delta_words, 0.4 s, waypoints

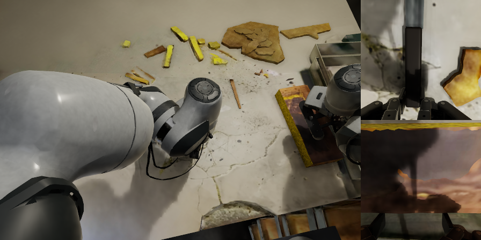R 517 729 326, 42 91 8, -19 0 98, 89. L 50 757 264, 0 100 0, 17 0 99, 25. Camera 772, 0 90 43, 100 0 0

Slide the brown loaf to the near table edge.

R right 1 down 4 away 1 tipaway 0 L left 2 near 2 tipaway 0 close 25
